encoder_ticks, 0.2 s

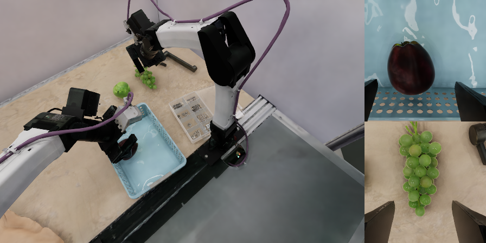R joints 5 98 72 -27 6 7, 422 -283 112, 60 -6 -80, -8 -100 1, 67. L joints -51 97 75 -43 23 40, 201 -18 116, -7 -54 -84, -99 11 2, 88. Camera -105 -5 689, 36 -32 -88, -66 -75 0
2107,3160,2869,1740,2115,2130,67,1463,3153,2901,1554,2311,2500,88

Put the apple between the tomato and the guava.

2107,3160,2869,1740,2115,2130,67,1471,3208,2818,1690,2310,2502,89
